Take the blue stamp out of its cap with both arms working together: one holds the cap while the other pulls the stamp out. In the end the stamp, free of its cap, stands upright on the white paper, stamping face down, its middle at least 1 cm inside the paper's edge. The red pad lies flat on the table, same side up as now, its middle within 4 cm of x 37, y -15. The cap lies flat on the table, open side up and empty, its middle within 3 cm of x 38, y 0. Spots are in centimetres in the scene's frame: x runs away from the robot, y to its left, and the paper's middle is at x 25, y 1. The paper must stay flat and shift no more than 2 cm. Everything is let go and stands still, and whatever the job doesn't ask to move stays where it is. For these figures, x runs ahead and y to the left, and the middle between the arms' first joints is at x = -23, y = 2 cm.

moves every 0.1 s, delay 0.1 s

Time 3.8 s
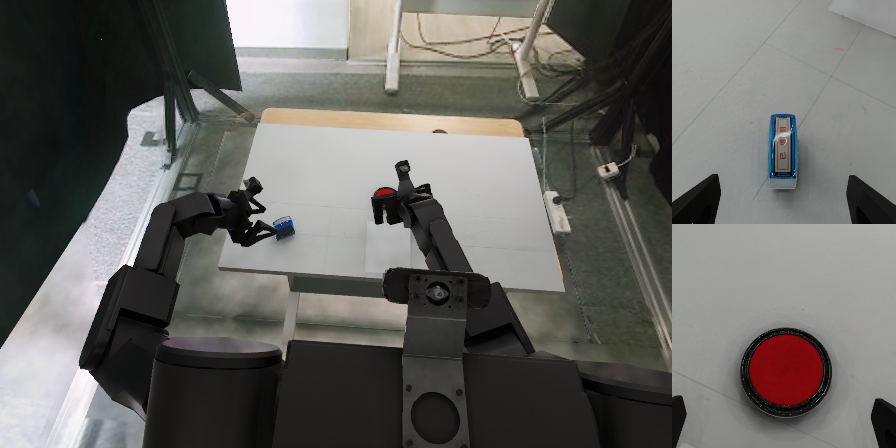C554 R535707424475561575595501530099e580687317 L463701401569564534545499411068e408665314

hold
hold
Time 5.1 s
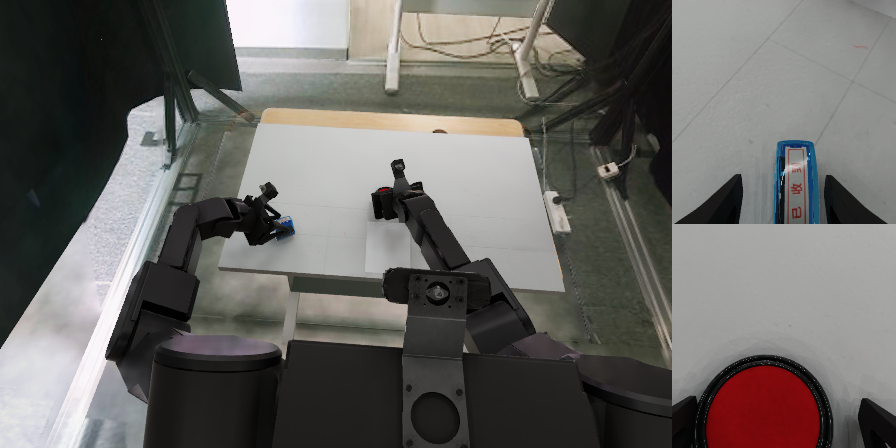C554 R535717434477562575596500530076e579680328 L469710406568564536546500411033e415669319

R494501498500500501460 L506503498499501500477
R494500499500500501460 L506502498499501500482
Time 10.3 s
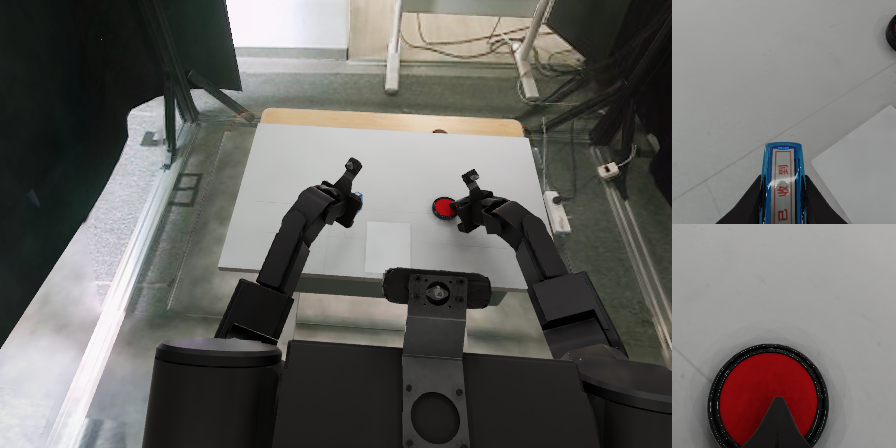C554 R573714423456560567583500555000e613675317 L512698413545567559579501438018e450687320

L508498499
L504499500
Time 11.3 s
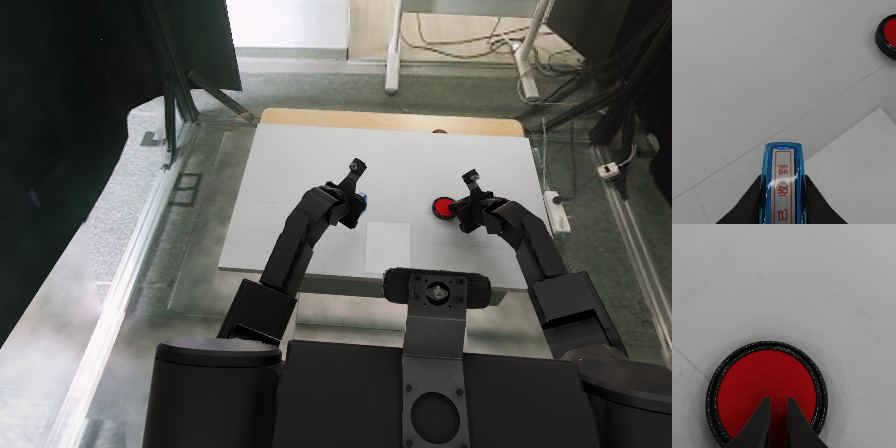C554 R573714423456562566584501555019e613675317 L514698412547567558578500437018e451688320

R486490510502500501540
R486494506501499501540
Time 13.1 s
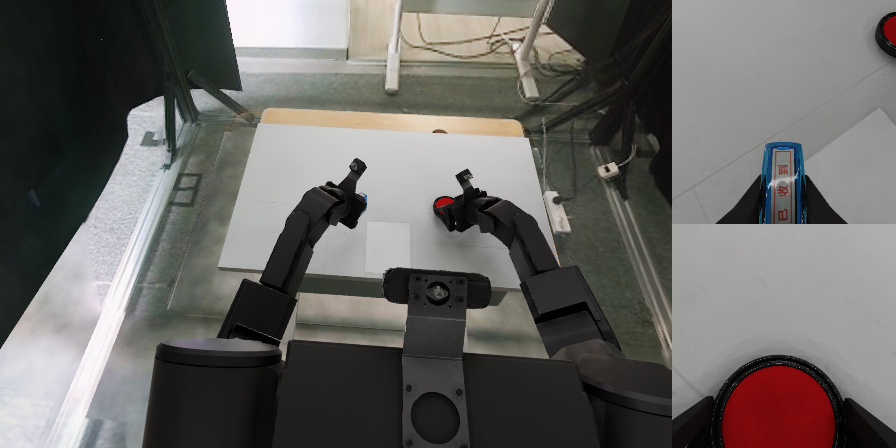C554 R570717425456561566584500555067e611674320 L514698412547567558578500437018e451688320

R499501499500500500460
R500495499
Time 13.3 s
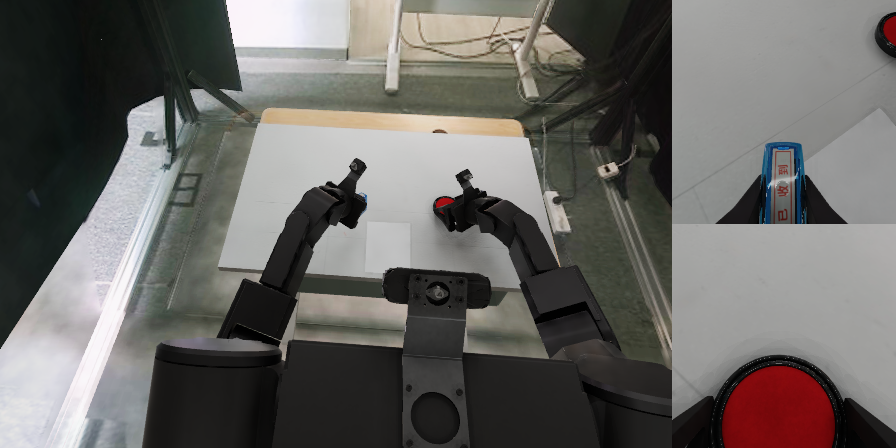C554 R570717425456561566584500555067e611674320 L514698412547567558578500437018e451688320

R502489497
R505488497
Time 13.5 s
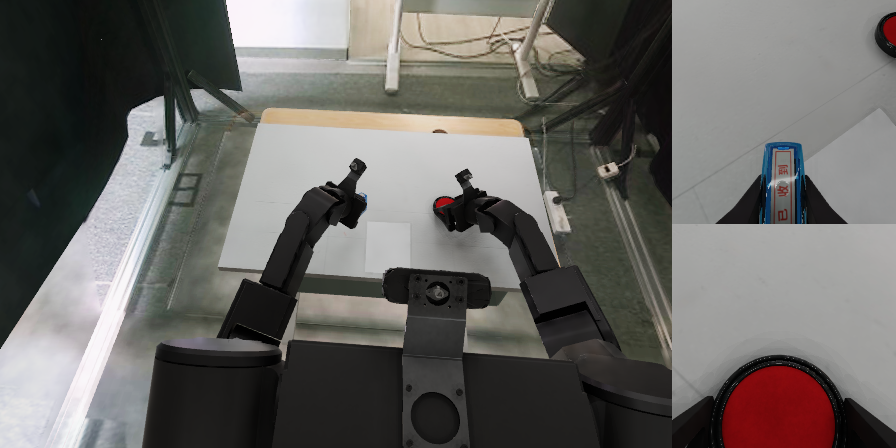C554 R570717425457562565583500555067e611674320 L514698412547567558578500437018e451688320

R507488497
R511492496
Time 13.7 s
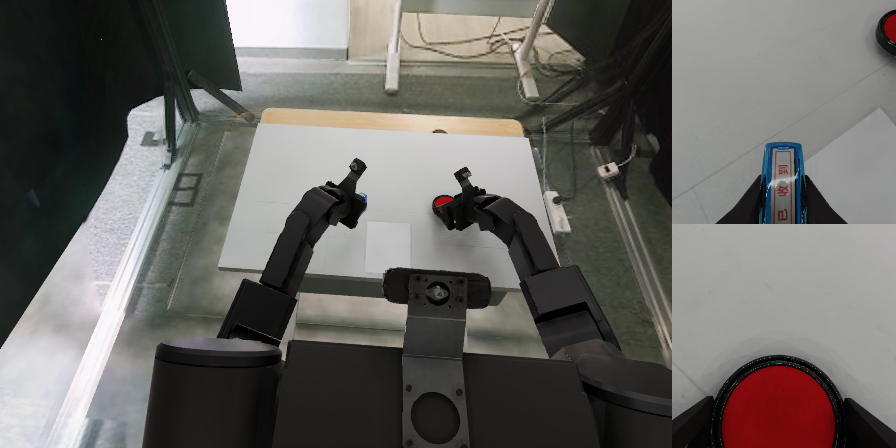C554 R569715425456562565583500556067e611674320 L514698412547567558578500437018e451688320

R513494495
R512497494
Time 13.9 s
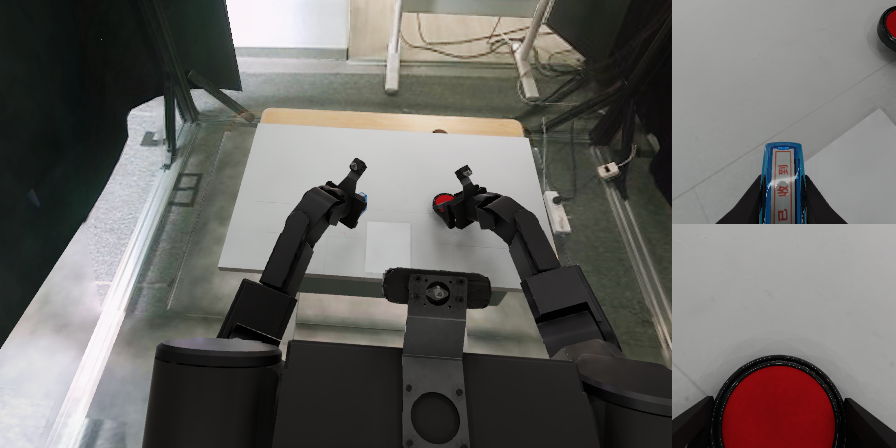C554 R570713425456561566583500556067e611674320 L514698412547567558578500437018e451688320

R509499494
R507499495
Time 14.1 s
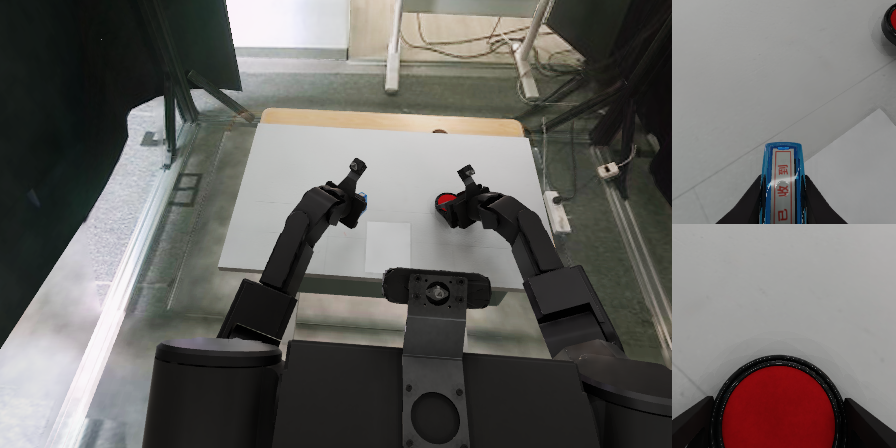C554 R571713425456561566583500555067e612674319 L514698412547567558578500437018e451688320

R507499496
R507499496
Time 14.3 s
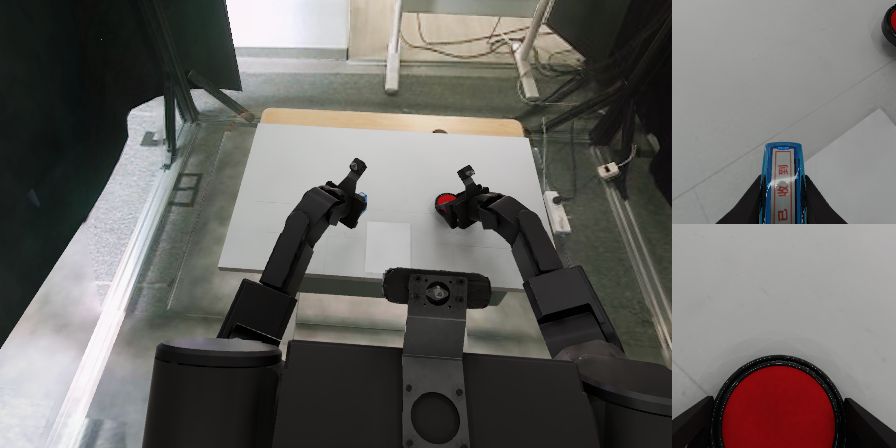C554 R571713425456561566583500555067e612674319 L514698412547567558578500437018e451688320

R507500496
R504500498
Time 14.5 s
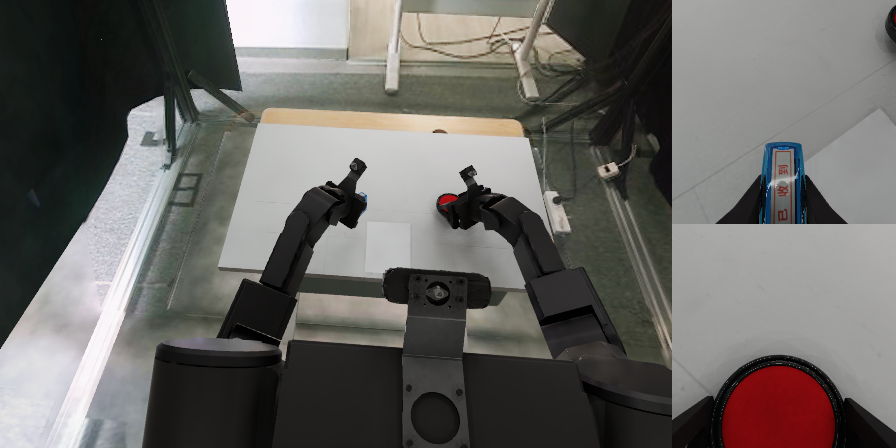C554 R572713424456561566583500555067e613674318 L514698412547567558578500437018e451688320

hold
hold
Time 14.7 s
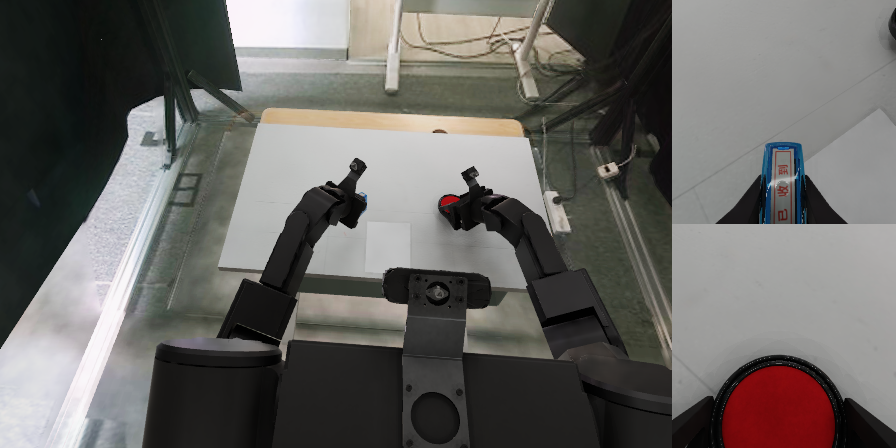C554 R573713424457561566584500555067e613674318 L514698412547567558578500437018e451688320

hold
R500503500 L512495501500498499490
R499507499 L525491503501496499490
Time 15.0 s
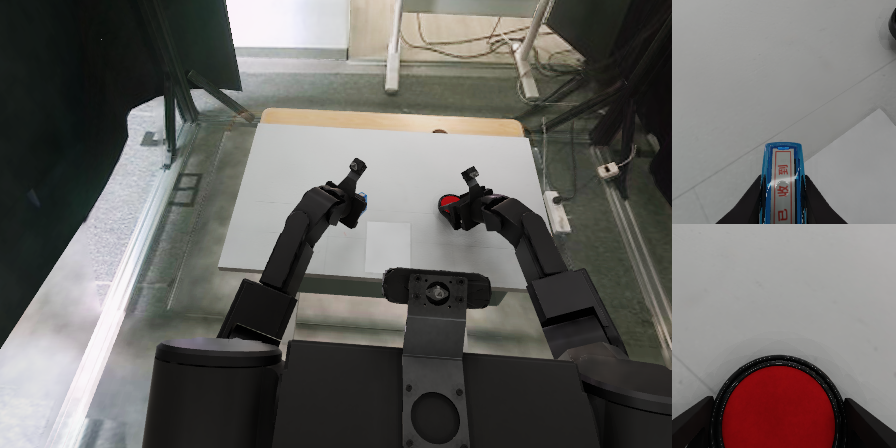C554 R573713424456561566584500555067e613674318 L514697412546567558579500438018e452688321

R500510498 L539487502502496499490
R500514497497500500490 L541487501501496498490
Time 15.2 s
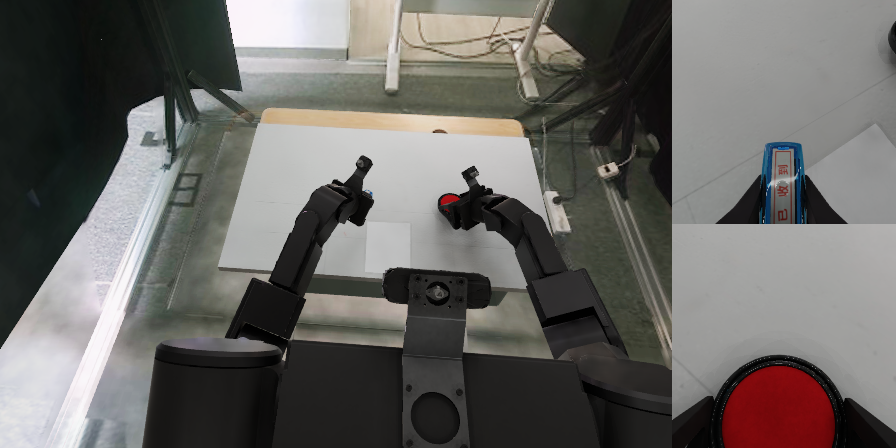C554 R572712424456560567584500555067e613674318 L519696413544566561581500441018e457688321

R500515497497500499490 L531490501500497498490
R501513498 L526492502501497499490
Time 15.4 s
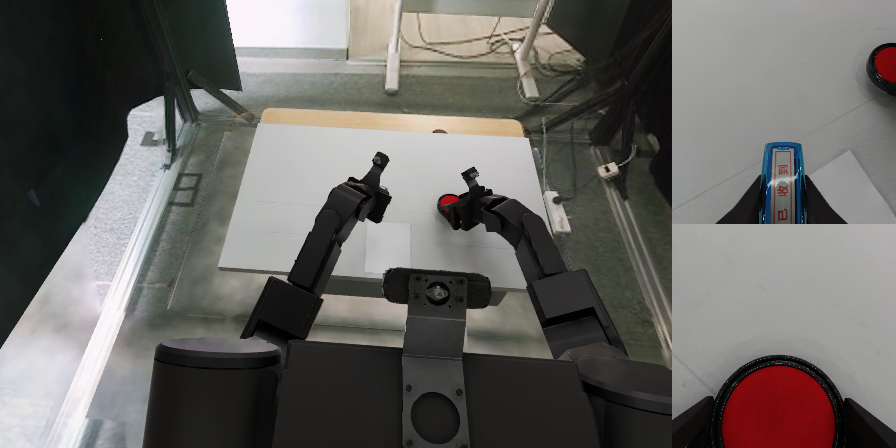C554 R572713424455560567583501555067e613674318 L528692413544564563582499443018e464688323

R499510498 L524495504501496500490
R499510498498500499527 L518499500e510496507
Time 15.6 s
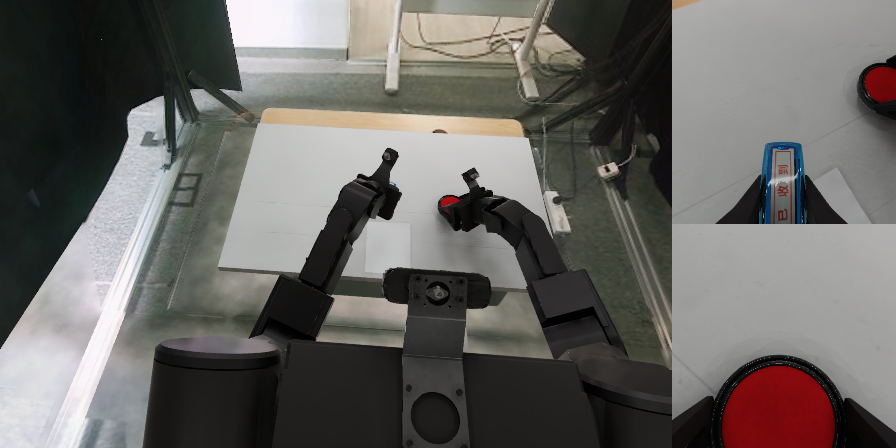C554 R573714424455560567583501555067e613674318 L532690414542564565584500446018e468688324

R499510498498500499527 L508501499e500497506
R499509498498500499524 L497503501
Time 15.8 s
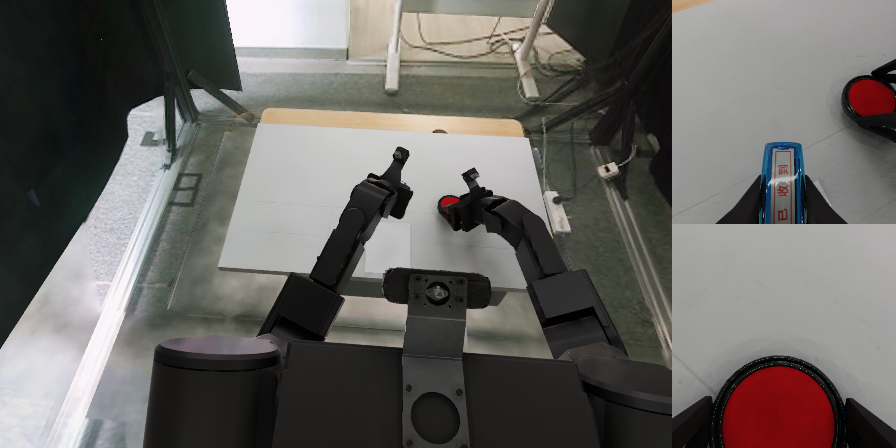C554 R573714424456560567584501555078e613674318 L537689414543563565584499446018e471688325

R500508498498500499506 L491505503
R499505499 L492505502
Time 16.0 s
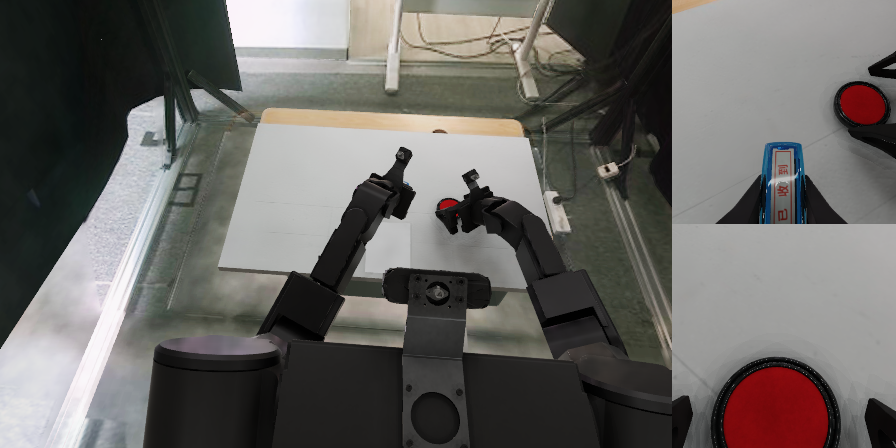C554 R573715424456561566584501555092e613674318 L538689413543563565584499445018e471687325

R499503500 L493504502
R498501500 L495504501
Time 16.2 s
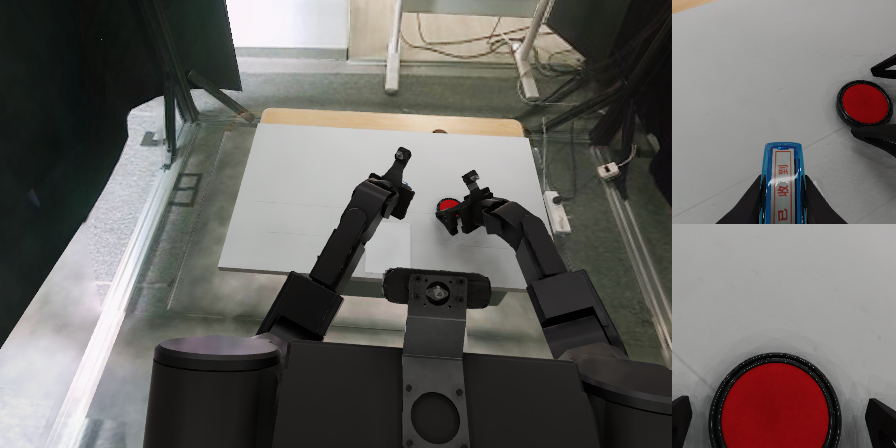C554 R573716423456561566584501555093e613674318 L537689414543563565584499446018e470687325

R500491497504497503500 L497503501
R502482493507495505500
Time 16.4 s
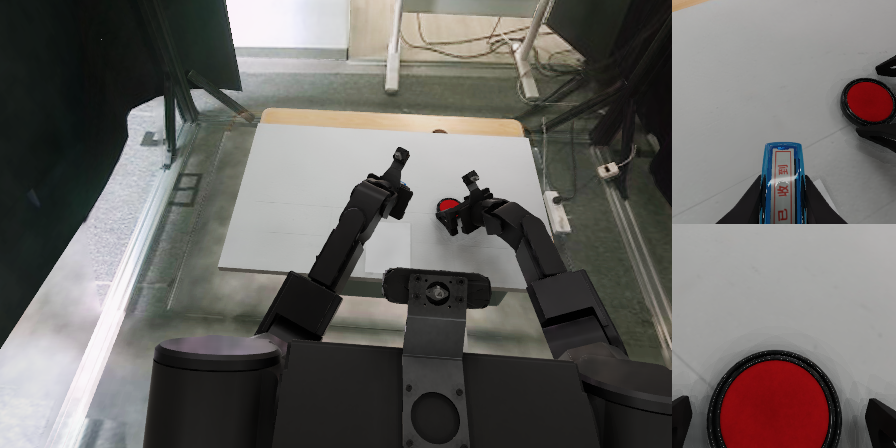C554 R573716423455560566583501556093e613675318 L536690414542564565584500446018e470687325

R503477489509495507483
R503470488512494509483
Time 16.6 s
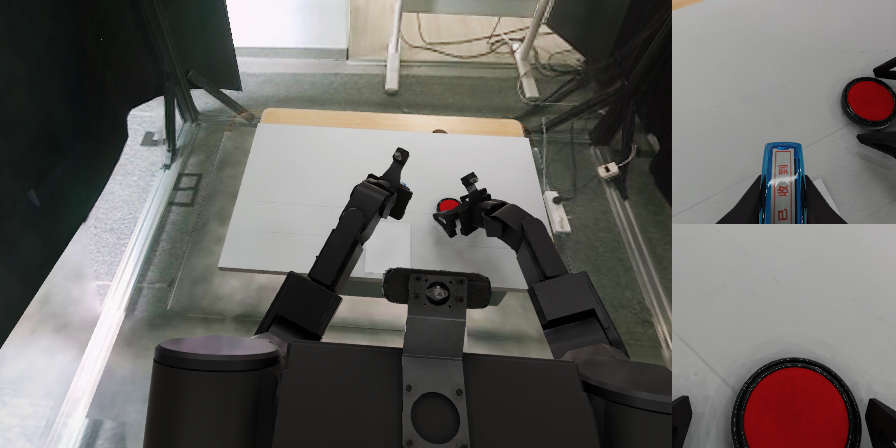C554 R571714421450556566580502559089e614675316 L536690414542564565584500446018e470687325

R489473490513492510490 Le492496506
R476479491512491511500 Le491496507
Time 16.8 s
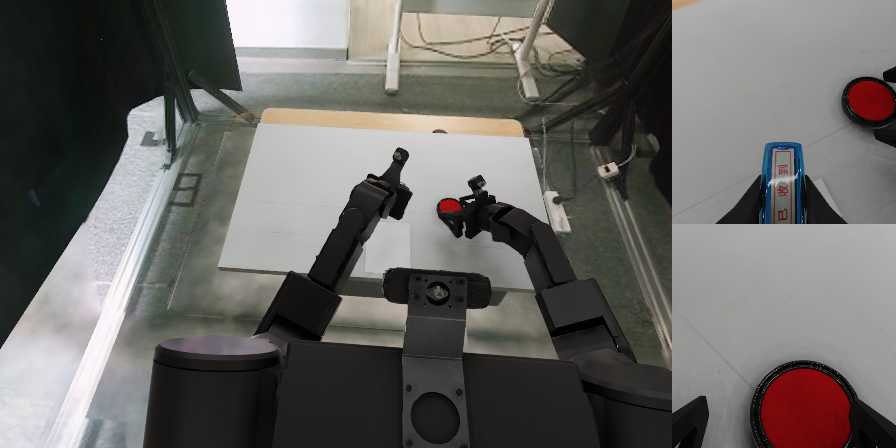C554 R570709419443547567577503564075e616675314 L536690414542564565584498446018e469687326

R468486490511491511500 L499500500501501503490
R465490489510491510500 L503498499
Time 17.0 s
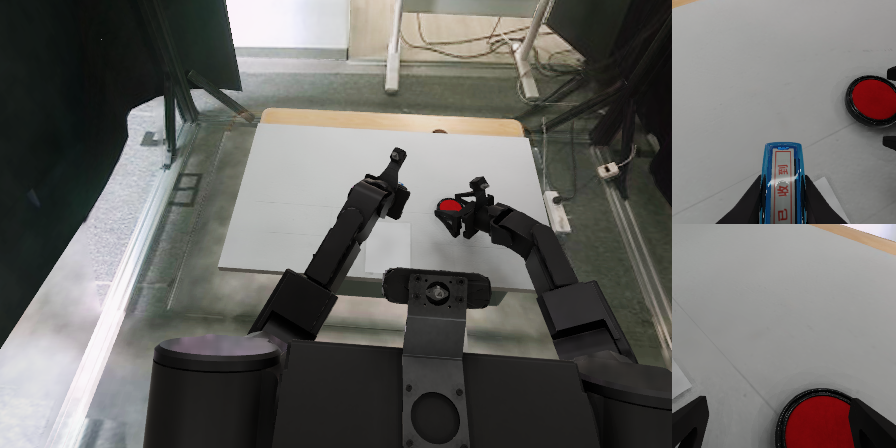C554 R566705418436535568573503568075e617676313 L535691414542564565584499446018e467687327

R459492487509490511500 L503498500
R461493489509490510500 L503498499
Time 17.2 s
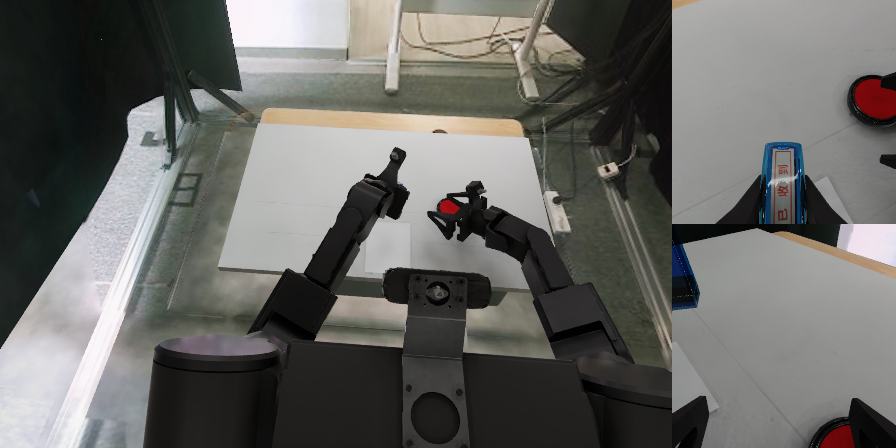C554 R559703415429525566568502573075e615677313 L534691414541564565584500446018e467686327

R477498493505494506500 L503499499
R484501496503496505500 L502499499e494496506
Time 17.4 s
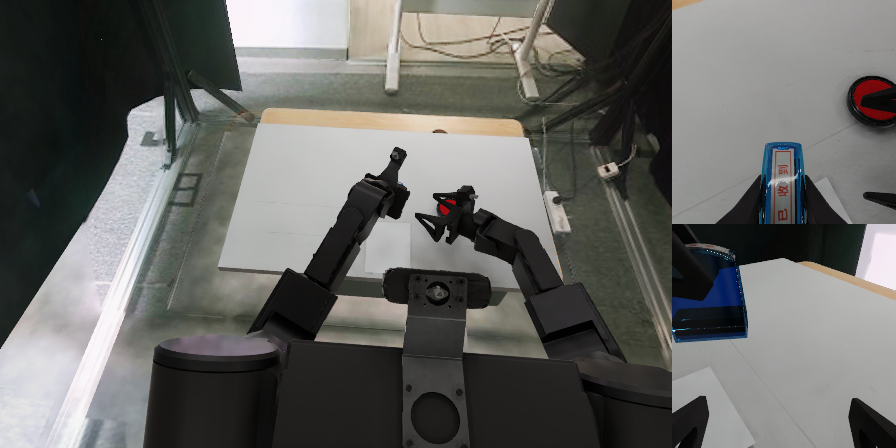C554 R552701413423516562563502577075e613677313 L535691414541564565584500446018e467686327

R485496497504496505500 Le493496506
R481497497503495505500
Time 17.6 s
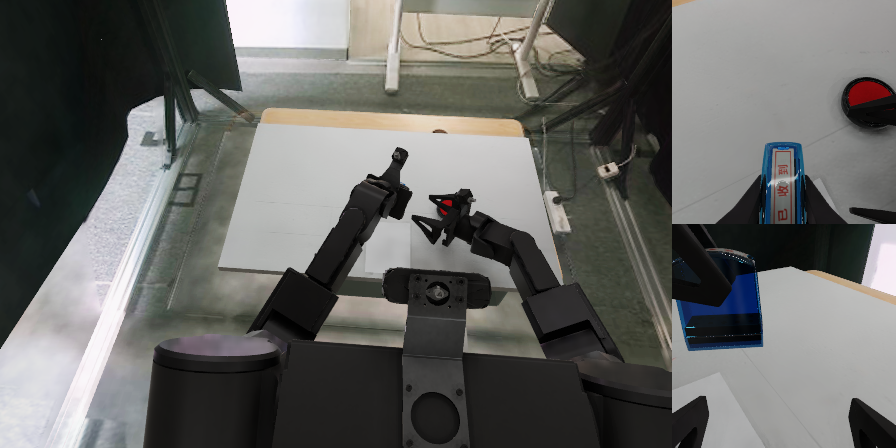C554 R550702412421512561561502579075e612678314 L536690414542564564584499446018e467686328

R483494498504496505500 L495501501
R489496501503498503500 L497502501
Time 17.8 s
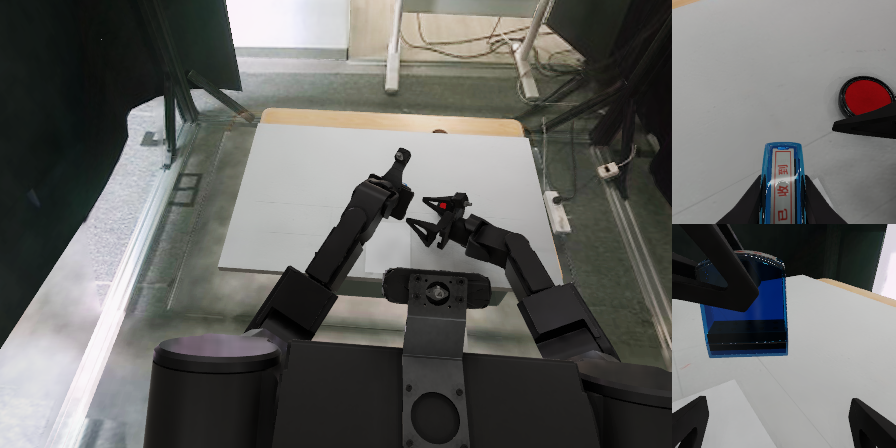C554 R546702410419508558558503581075e611678314 L537690414542564564584500445018e466685328

R492493502503498502500 L498501501
R491493502503498502500 L499501500
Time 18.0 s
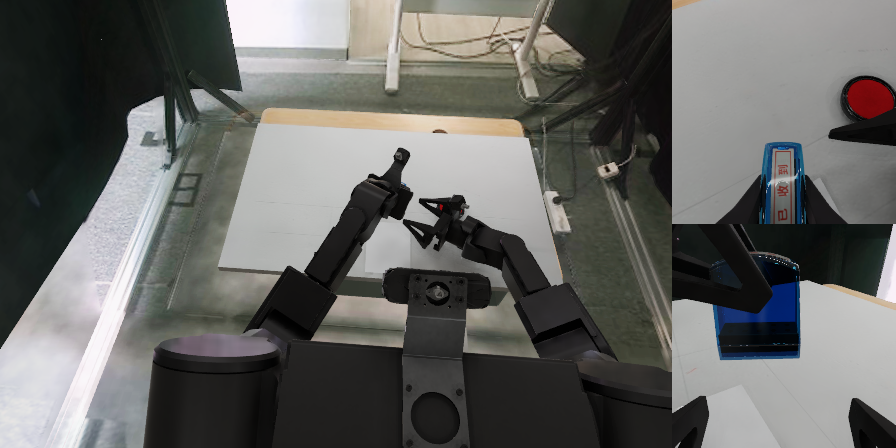C554 R545702410418505557557502582075e610678315 L536690414542564564584500446018e466685328

R490492502503498502500
R490491503503498502500 Le494497504
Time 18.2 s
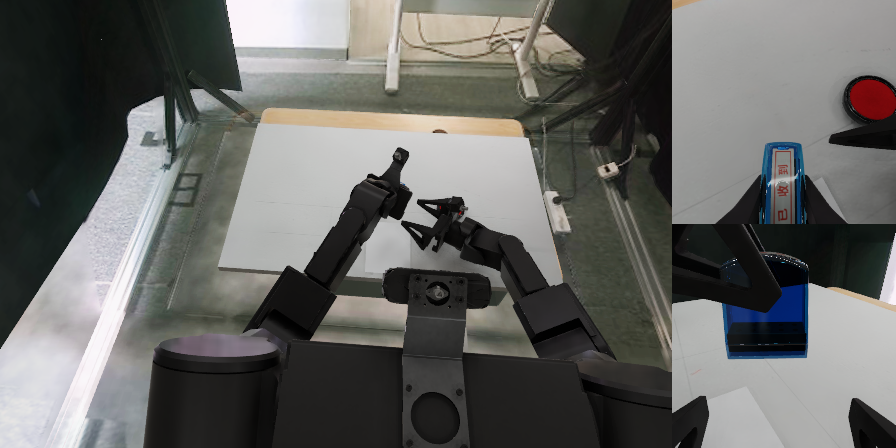C554 R544702409417504556556502583075e610679315 L536690414541564565584500446018e466685328

R490491503503497502500 Le493496505
R493491504503498502500
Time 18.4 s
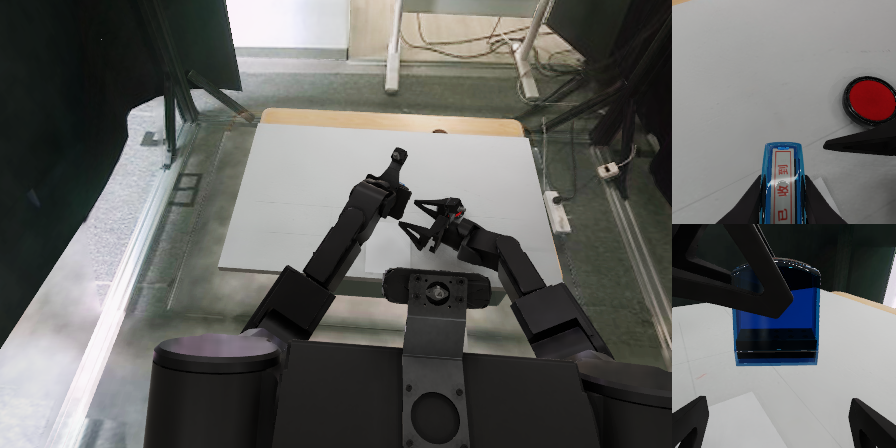C554 R542702408416502555555502584075e609679315 L535691414541564564585499447018e465685329

R496491506 L501498500
R498492505 L502499500
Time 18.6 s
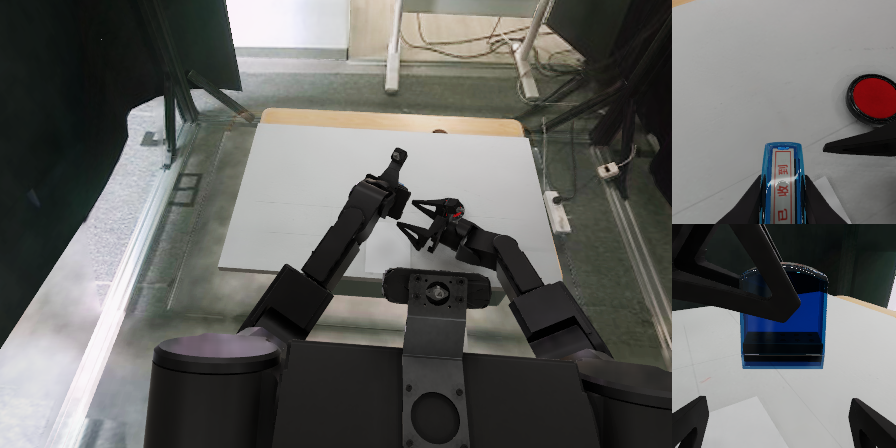C554 R541701408416500554554502584075e609678316 L535691414541565564584500446018e464685329

R498493505
R498492505 L502499499
